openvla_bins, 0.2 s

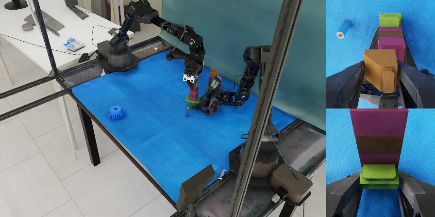R 150 -18 1383, -84 10 54, 39 -58 71, 31. L 132 -105 1303, 0 78 63, 38 -58 72, 31. Camera 891, 0 -77 -64

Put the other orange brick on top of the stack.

128 128 128 128 128 128 54 128 128 128 128 128 128 55
